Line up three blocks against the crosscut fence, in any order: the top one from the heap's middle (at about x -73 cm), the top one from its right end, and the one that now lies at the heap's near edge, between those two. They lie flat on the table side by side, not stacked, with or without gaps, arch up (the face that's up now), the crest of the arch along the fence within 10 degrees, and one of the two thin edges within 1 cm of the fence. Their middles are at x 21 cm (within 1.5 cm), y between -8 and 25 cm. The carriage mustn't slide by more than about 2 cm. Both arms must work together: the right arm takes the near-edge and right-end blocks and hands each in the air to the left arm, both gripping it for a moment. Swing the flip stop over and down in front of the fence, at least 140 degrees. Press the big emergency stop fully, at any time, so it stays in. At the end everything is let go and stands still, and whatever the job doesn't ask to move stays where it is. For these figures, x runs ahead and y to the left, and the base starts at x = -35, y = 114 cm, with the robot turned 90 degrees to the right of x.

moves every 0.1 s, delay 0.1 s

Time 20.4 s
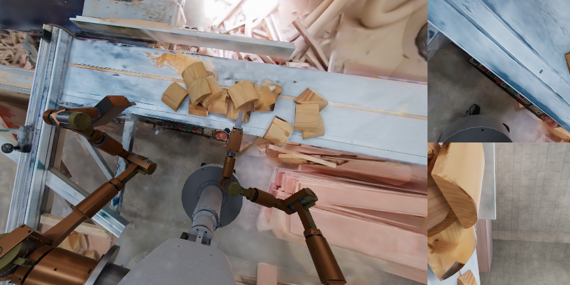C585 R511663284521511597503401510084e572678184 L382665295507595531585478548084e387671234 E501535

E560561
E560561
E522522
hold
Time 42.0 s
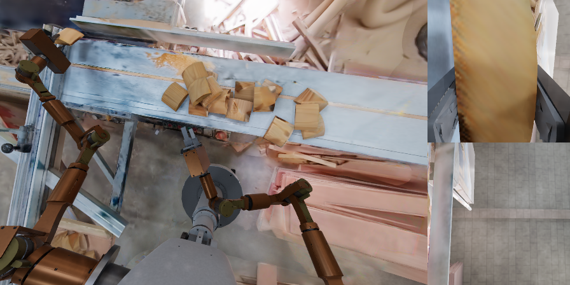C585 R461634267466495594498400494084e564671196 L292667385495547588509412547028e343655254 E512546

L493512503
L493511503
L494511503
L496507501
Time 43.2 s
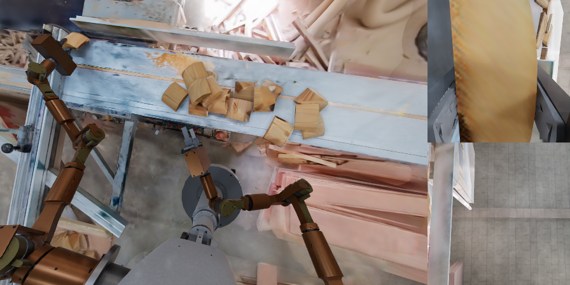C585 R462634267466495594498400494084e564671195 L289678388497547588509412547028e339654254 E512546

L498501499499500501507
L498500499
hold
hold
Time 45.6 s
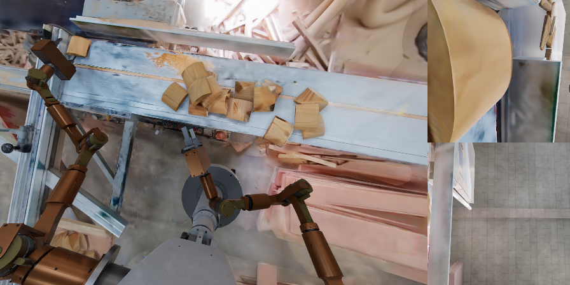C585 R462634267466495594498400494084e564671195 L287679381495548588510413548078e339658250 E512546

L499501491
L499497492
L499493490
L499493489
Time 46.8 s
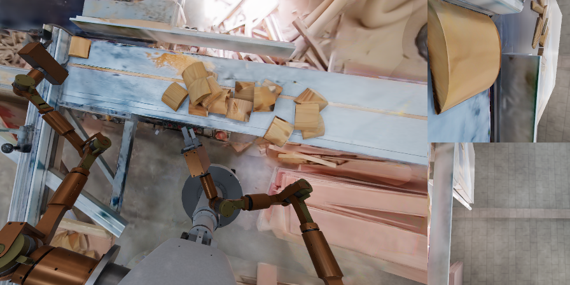C585 R462634267466495594498400494084e564671196 L286669372496548588509413548084e339661246 E512546

L500495498
hold
hold
hold
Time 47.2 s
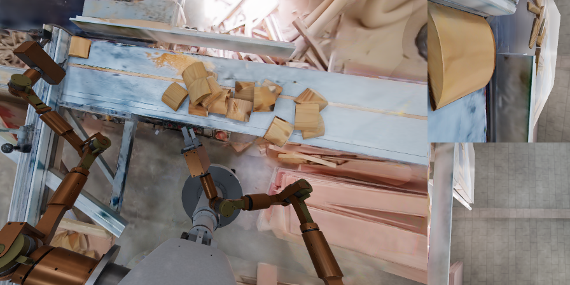C585 R462634267466495594498400494084e565672195 L285667372496548588509413548084e339661246 E512546

hold
R512509502499502500500e508503495
R545530508497508502500e528512481
R586556510495516504500e553520461
R619575500495521503500e572522440
R639582482496522501500e585516422
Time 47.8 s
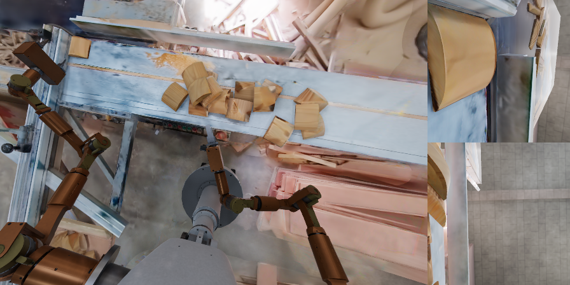C585 R487650270482499598503400499084e579676183 L285667371496548588509413548084e338661245 E512546

R641575461497520500500e587503413
R630560446499517498500e582489411
R608541441500512496500e569478420
R580525448500507496500e553475437
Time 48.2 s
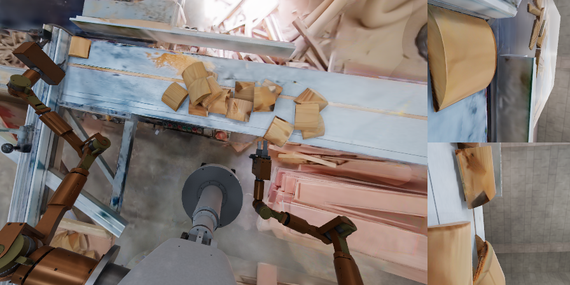C585 R544678254510501599503400501084e613677151 L284667371495548588509413548084e338661245 E512546

R547514467499504498500e531481461
R518505487e512492485
R503501497
hold
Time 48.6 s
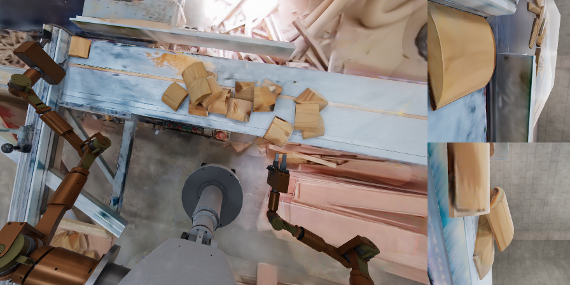C585 R562684242515501599500400501084e626671135 L285667372496548588509413548084e339661246 E512546

hold
hold
R500504502500499500493
R500509503501499500493
R500511503501499500487
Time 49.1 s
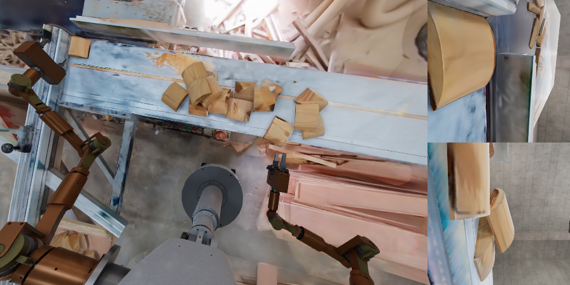C585 R561684242515501599501400501080e626671135 L285667372496548588509413548084e339661246 E512546

R499512503500499500487e493503490
R499511505500500500487e491504490
R500511506500500500487
R500508504500500500487
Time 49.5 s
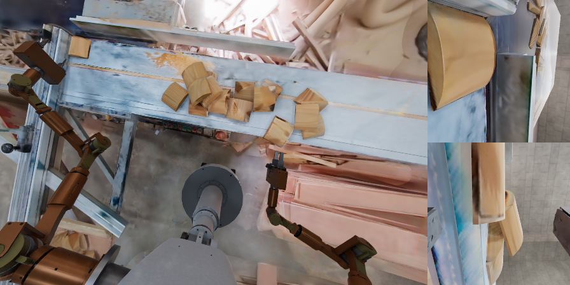C585 R561689244514500599501400500060e624672133 L285667371496548588509413548084e339661246 E512546

R500503506500500500487
R499502508500500500487
R500501511500500500489e495503501
R502501513500500500494e495503502
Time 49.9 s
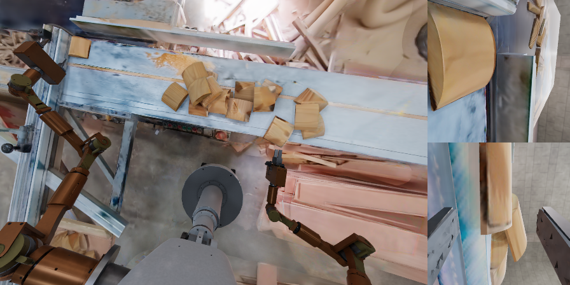C585 R561691247514500599501400500041e623673135 L285667371496548588509413548084e339661246 E512546

R501500509
R501499509
R502499512
R502498514
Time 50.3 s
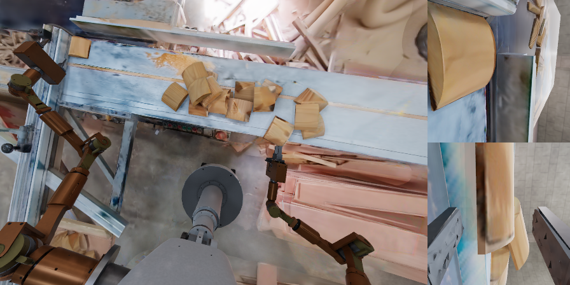C585 R562691252514500599501400500038e622673136 L285667371496548588509413548084e339661246 E512546

R502498514
R501499508
R501500505
R501499506
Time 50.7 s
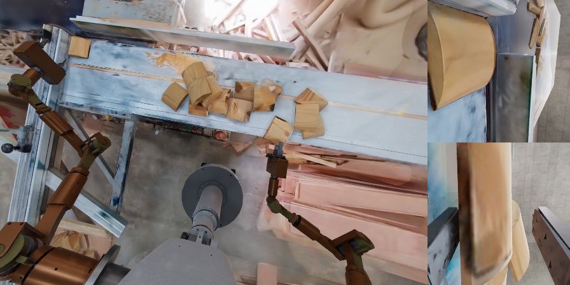C585 R562690256514500599501400500038e622674140 L285667371496548588509413548084e339661246 E512546

R501499503
R500499501
R500499500500500500493
R500498500500500500493
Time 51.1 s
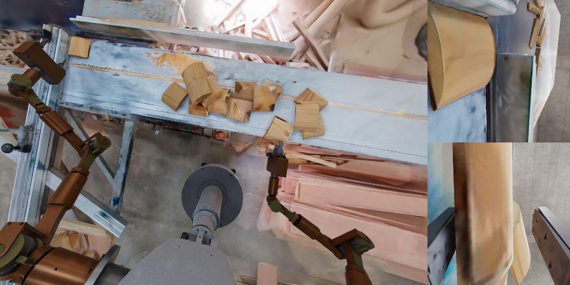C585 R562690257514500599501400500036e622674140 L285667371496548588509413548084e339661246 E512546

R500499500500500500495
R500499500
R500499500500500499487
R500500500500500499493
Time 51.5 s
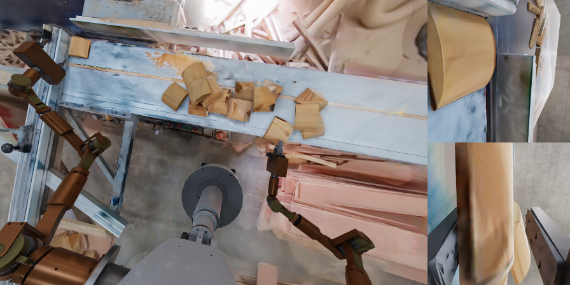C585 R562690257514500599501400500026e622674140 L285667371496548588509413548084e339661246 E512546

R499500500500500500487
R499500500500500500493
R500500500500500500489
R500500500500500500493
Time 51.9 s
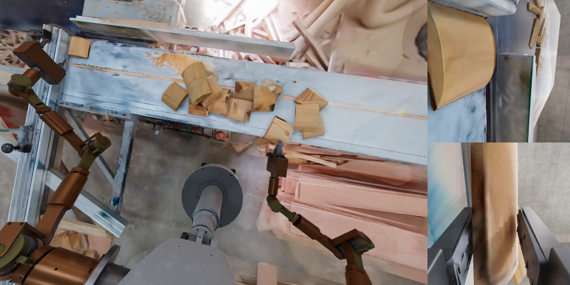C585 R562690257514500599501400500021e622674140 L285667371496548588509413548084e339661246 E512546

R500500500500500500493
R500500500500500500493
hold
R496499498
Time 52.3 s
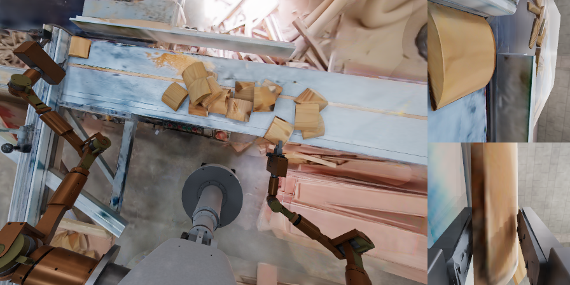C585 R562690257514500599501400500021e622674140 L285667371496548588509413548084e339661246 E512546

R492497496
R490495496
R488495496
R489495496e490505494
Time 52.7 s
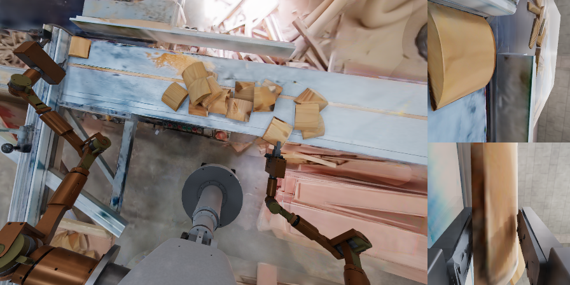C585 R559688256514500599500400500021e620674140 L285667371496548588509413548084e339661246 E512546

R493491497e492503494
R495488498
R496487499
R496487500
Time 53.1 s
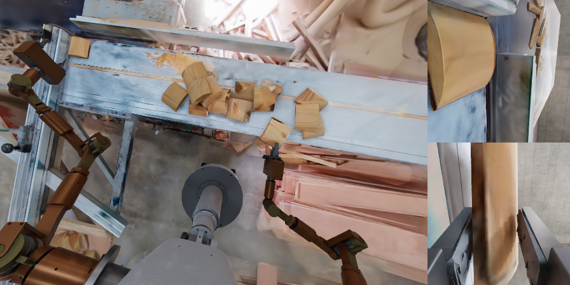C585 R556684255514500599500400500021e618676138 L285667371496548588509413548084e339661246 E512546

R496487500
R497491499
R498491500
R498487500
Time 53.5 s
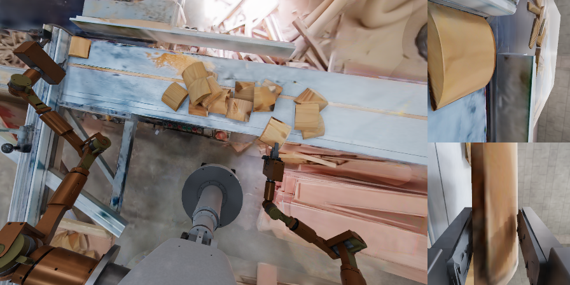C585 R554679255513500599500400500021e617676138 L285667371496548588509413548084e339661246 E512546

R499486500e495502495
R499488500e495502494
R499487500
R498487500
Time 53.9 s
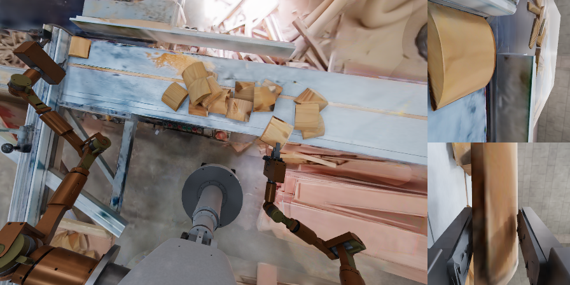C585 R554674254514500599500400500021e616676138 L285667371496548588509413548084e339661246 E512546

R498486500
R499488500
R500494500
Re496501495
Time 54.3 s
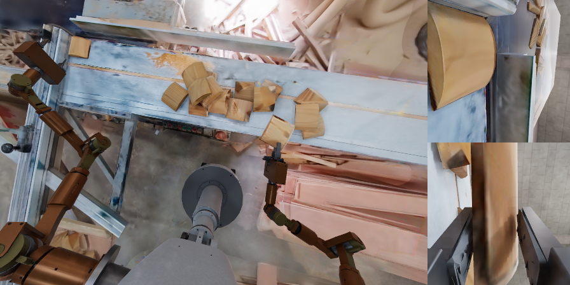C585 R553669255513500599500400500021e615677138 L285667371496548588509413548084e339661246 E512546

Re496501495
hold
hold
hold
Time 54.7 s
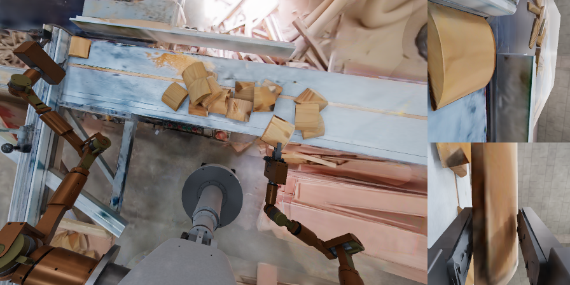C585 R554669254514500599500400500021e612678139 L285667371496548588509413548084e339661246 E512546

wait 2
R488497512501499501490e489505511
R455487542503496504490e460515539
R413468572505491508490e427520570
R380446583506486510490e406510587
R364429571507483510490e398495585
